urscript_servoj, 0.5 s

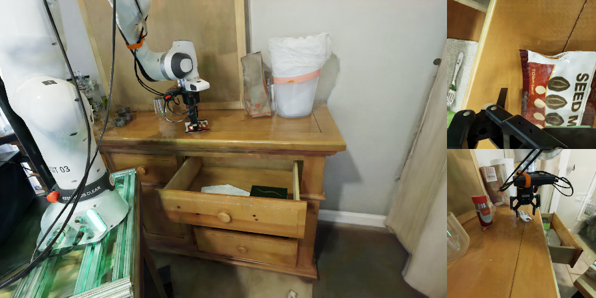R joints 30 11 11 -138 -6 147 61, 367 328 16, -1 -1 -100, 24 97 -1, 87. Camera 215 -570 368, 25 85 -46, 94 -33 -10
servoj([0.5259, 0.1896, 0.1937, -2.4091, -0.1055, 2.5682, 1.0623])
rq_move(0)

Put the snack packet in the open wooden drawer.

servoj([0.5305, 0.2220, 0.1886, -2.3970, -0.1083, 2.6047, 1.0798])
rq_move(59)
